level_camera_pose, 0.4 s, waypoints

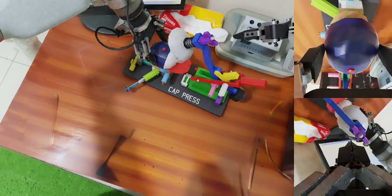R 192 524 307, -62 73 30, -77 -48 -42, 0. L 41 717 364, 45 86 -22, 42 1 91, 71. Camera 842, 0 95 31, 100 0 0
R548631327438573530423452458000 L510679341545586478542501591071

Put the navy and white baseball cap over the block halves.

L511683341545586478542501591031
